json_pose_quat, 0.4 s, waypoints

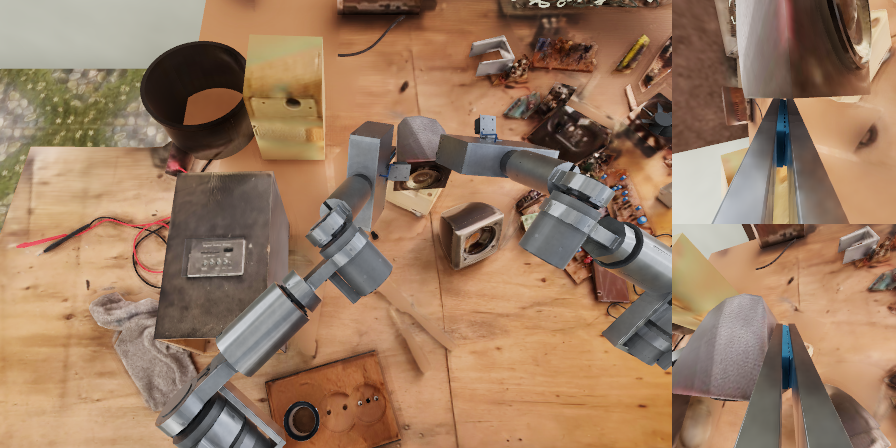R 555 -180 194, 71 4 -70, -19 -95 -24, 0. L 576 -66 180, 61 -52 -60, -58 21 -78, 0. Base. Camera 211 123 803, 38 -10 -92, -26 -97 -1
{"right": {"position": [0.555, -0.180, 0.194], "rotation": [0.077, -0.913, 0.137, -0.376], "gripper": 0.000}, "left": {"position": [0.576, -0.066, 0.180], "rotation": [0.143, -0.459, 0.766, -0.426], "gripper": 0.000}, "base": [0.000, 0.000, 0.000]}

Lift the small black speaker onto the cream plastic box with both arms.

{"right": {"position": [0.551, -0.192, 0.184], "rotation": [0.064, -0.907, 0.169, -0.381]}, "left": {"position": [0.579, -0.080, 0.171], "rotation": [0.130, -0.436, 0.780, -0.429]}}
